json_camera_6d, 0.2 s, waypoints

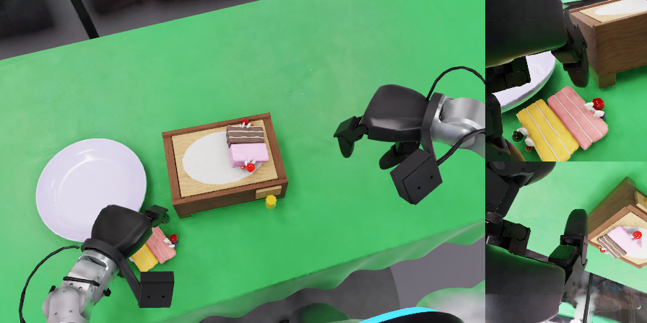R 189 -8 653, -11 44 89, -95 -30 3, 44, tips 13 54 133, 12 106 128, -32 41 64. L -164 149 747, 10 36 93, -53 81 -25, 89, tips -4 -32 122, -4 -138 132, -39 -44 57. Camera 771, 0 -40 -92
{"right": {"position": [0.189, -0.008, 0.653], "rotation": [-0.283, 0.843, -0.457, -0.952, -0.304, 0.030], "gripper": 0.044, "thumb": [0.013, 0.054, 0.133], "index": [0.012, 0.106, 0.128], "middle": [-0.032, 0.041, 0.064]}, "left": {"position": [-0.164, 0.149, 0.747], "rotation": [0.839, 0.470, -0.274, -0.534, 0.806, -0.254], "gripper": 0.089, "thumb": [-0.004, -0.032, 0.122], "index": [-0.004, -0.138, 0.132], "middle": [-0.039, -0.044, 0.057]}}

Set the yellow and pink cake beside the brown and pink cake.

{"right": {"position": [0.189, -0.009, 0.653], "rotation": [-0.283, 0.843, -0.457, -0.952, -0.304, 0.028], "gripper": 0.050, "thumb": [0.013, 0.054, 0.133], "index": [0.012, 0.106, 0.128], "middle": [-0.032, 0.041, 0.064]}, "left": {"position": [-0.163, 0.152, 0.752], "rotation": [0.834, 0.481, -0.272, -0.545, 0.796, -0.263], "gripper": 0.095, "thumb": [-0.004, -0.032, 0.122], "index": [-0.004, -0.138, 0.132], "middle": [-0.039, -0.044, 0.057]}}
